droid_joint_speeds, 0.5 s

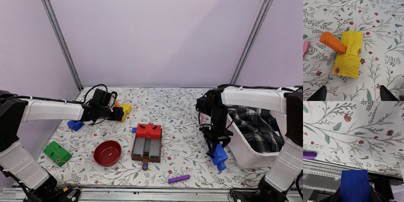R joints 33 100 71 -84 -13 14, 161 -249 101, -42 -2 -91, 24 -97 -10, 36. L joints -29 93 50 -3 -9 -16, 380 214 99, 69 -21 -69, -22 -97 8, 78. Camera -172 9 649, 77 2 -64, 2 -100 -1

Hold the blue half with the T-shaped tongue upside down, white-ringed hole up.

[0.02, -0.15, 0.31, 0.02, -0.48, -0.07, 1.00, -0.17, -0.57, -0.36, 0.22, 0.29, -0.50, 0.18]
